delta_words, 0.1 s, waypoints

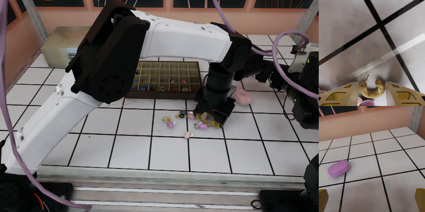R 358 367 501, 14 23 96, 98 11 -17, 93. L 141 455 375, 2 100 1, 83 -1 -55, 24. Camera 468, 0 72 69, 100 1 0

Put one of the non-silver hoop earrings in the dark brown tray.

R right 0 tipaway 0 L left 4 up 67 away 2 tipleft 1 close 1
